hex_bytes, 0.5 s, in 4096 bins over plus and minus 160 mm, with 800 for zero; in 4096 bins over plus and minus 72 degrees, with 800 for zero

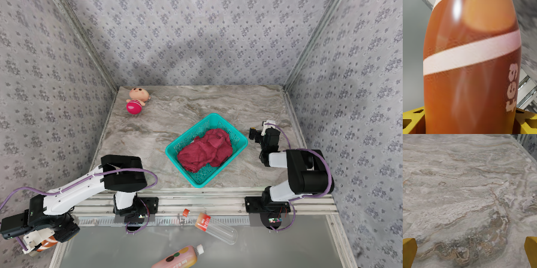R 332 794 486, 17 45 88, 98 -6 -16, 93. L -522 741 22, -32 94 -14, -72 -14 68, 54. Camera 855, 0 86 50, 100 1 0

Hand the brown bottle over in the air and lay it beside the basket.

8008008008008008000008038037F87FE8067FBDC3
